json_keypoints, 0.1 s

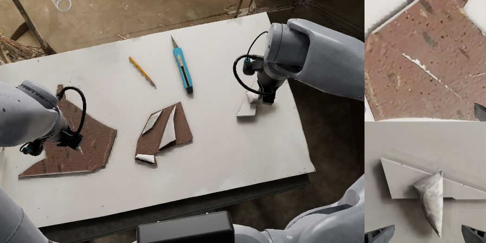R 366 -260 112, -3 3 -100, 94 -34 -4, 48. L 324 252 142, 0 0 -100, 64 77 0, 77. Camera 95 -1 1118, 21 -3 -98, -16 -99 0
{"right": {"points": [369.7, -263.5, 231.9, 333.8, -248.5, 113.4, 398.0, -271.7, 110.7]}, "left": {"points": [324.4, 251.5, 261.9, 355.3, 289.1, 141.9, 293.6, 214.2, 141.8]}}

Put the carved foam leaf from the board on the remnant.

{"right": {"points": [371.1, -256.5, 210.4, 335.3, -242.0, 91.8, 399.0, -264.3, 89.1]}, "left": {"points": [324.5, 251.6, 262.1, 355.9, 289.5, 142.1, 293.5, 213.7, 142.0]}}
